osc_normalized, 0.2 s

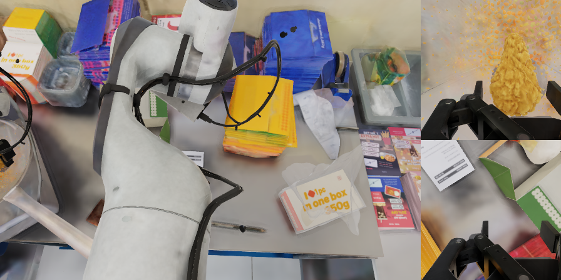R 526 93 145, 4 25 -97, 50 84 23, 66. L 391 602 38, -32 12 -94, 37 93 0, 78. Camera 152 3 753, 41 1 -91, 4 -100 1

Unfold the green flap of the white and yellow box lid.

[0.025, 0.094, -0.032, -0.040, -0.096, 0.200, -0.47, 0.000, 0.000, 0.000, 0.000, 0.000, 0.000, -0.75]
